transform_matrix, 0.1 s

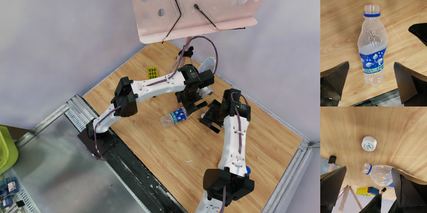R 466 -44 68, 12 9 -99, -98 -13 -13, 85. L 409 59 92, 9 -25 -96, -38 -90 20, 85. Camera 151 -2 750, 24 23 -94, 69 -73 0
right matrix: 0.138 -0.984 0.116 0.466 -0.987 -0.127 0.093 -0.044 -0.077 -0.127 -0.989 0.068; gripper: 0.085
left matrix: 0.922 -0.377 0.089 0.409 -0.345 -0.905 -0.250 0.059 0.175 0.200 -0.964 0.092; gripper: 0.085

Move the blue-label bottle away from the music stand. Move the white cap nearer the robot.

right matrix: 0.122 -0.990 0.073 0.461 -0.992 -0.120 0.035 -0.055 -0.026 -0.076 -0.997 0.051; gripper: 0.086
left matrix: 0.920 -0.387 0.063 0.402 -0.360 -0.897 -0.257 0.062 0.156 0.213 -0.964 0.101; gripper: 0.086
